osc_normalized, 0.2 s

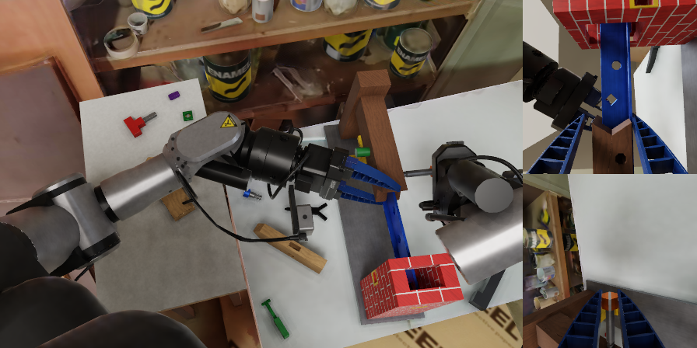R 565 -31 127, 54 28 -79, -53 -62 -58, 19. L 471 8 140, 42 -91 -2, 0 2 -100, 60. Camera 152 -21 775, 29 28 -91, 69 -72 0

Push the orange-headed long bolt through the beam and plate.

[-0.022, 0.020, 0.000, 0.002, 0.003, 0.005, 1.00, 0.000, 0.000, 0.000, 0.000, 0.000, 0.000, -0.17]
